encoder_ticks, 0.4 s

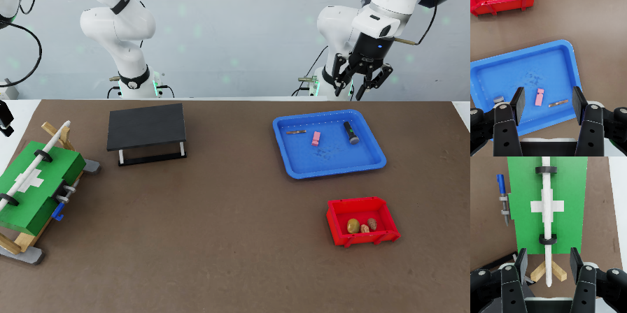R joints -1 2 -14 -95 -1 97 4, 557 -549 316, -1 -1 -100, -29 -96 1, 51. L joints -28 -32 7 -135 -4 117 -10, 425 280 298, 18 -18 -97, -11 -98 16, 55. Camera 1034 -25 847, -60 1 -80, 1 100 1
2036,2068,1887,972,2037,3146,2095,51,1734,1681,2126,514,2003,3377,1935,55

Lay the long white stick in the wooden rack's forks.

2039,2065,1884,970,2037,3146,2094,52,1734,1681,2126,514,2003,3377,1935,55
